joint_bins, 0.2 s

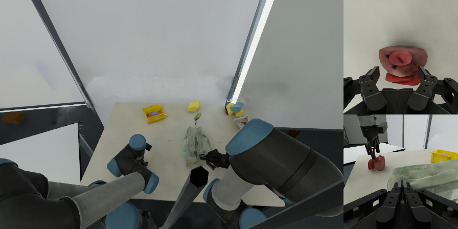R joints -226 -90 151 -92 -32 -153, 335 -101 151, 29 92 -27, 95 -30 0, 1. L joints -211 -106 154 -135 -77 -10, 301 287 97, 8 21 -97, -37 -90 -23, 68. Camera -106 52 979, 68 4 -73, 5 -100 0

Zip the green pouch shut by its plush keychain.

128 128 128 128 128 128 0 128 128 128 128 128 129 203
